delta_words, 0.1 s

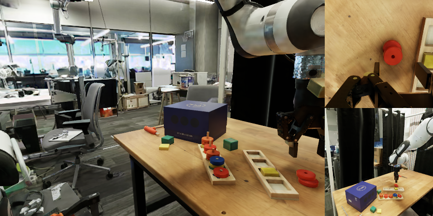R 323 199 409, 1 100 1, -100 1 8, 54. Camera 269, -1 20 98, 100 3 0

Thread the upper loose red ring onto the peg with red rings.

R right 3 down 1 near 1 tipleft 1 open 1
